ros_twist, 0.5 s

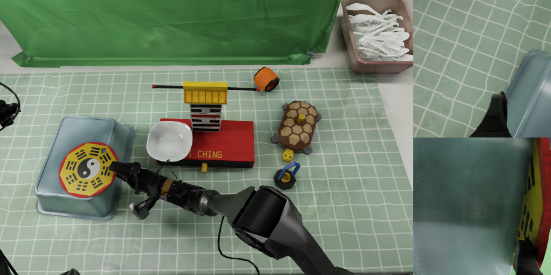R 285 219 106, 36 93 0, -2 0 100, 30. L 345 457 263, 52 24 -82, 41 -91 0, 49. Camera 6 -30 848, 45 2 -89, 2 -100 -2

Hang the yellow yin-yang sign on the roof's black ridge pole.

right_twist: {linear: {x: 0.007, y: 0.018, z: -0.001}, angular: {x: 0.00, y: 0.00, z: 0.00}}
right_gripper: {position: 0.029}
left_twist: {linear: {x: 0.000, y: 0.000, z: 0.000}, angular: {x: 0.00, y: 0.00, z: 0.00}}
left_gripper: {position: 0.050}
